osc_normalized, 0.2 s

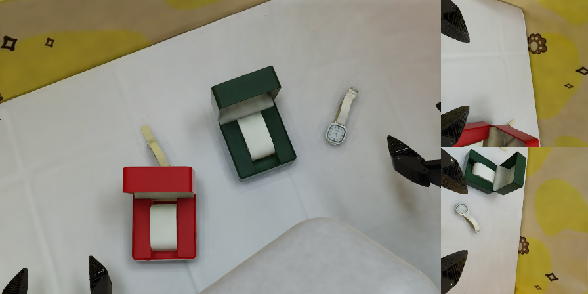R 278 -315 196, 73 20 -65, 23 -97 -4, 84. L 276 231 92, 81 -12 -57, -16 -99 -2, 92. Camera 159 15 1013, 21 -8 -97, -34 -94 0

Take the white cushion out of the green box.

[0.112, 0.283, -0.172, 0.035, 0.126, -0.057, -0.37, 0.000, 0.000, 0.000, 0.000, 0.000, 0.000, -1.00]
